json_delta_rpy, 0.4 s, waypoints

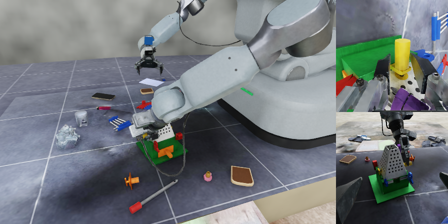R 418 -197 260, 17 94 -29, 98 -16 7, 101. L 516 57 95, 15 -63 -76, 17 -74 64, 27. Camera 642 747 584, -28 -83 -48, -95 31 0

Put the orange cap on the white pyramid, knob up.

{"right": {"position": {"x": 0.1, "y": 0.0, "z": 0.1}, "rotation": {"roll": 0.1, "pitch": -0.1, "yaw": 0.1}, "grip": 1.00}, "left": {"position": {"x": 3.0, "y": 30.5, "z": 20.7}, "rotation": {"roll": 1.8, "pitch": -5.2, "yaw": 0.5}, "grip": 0.25}}
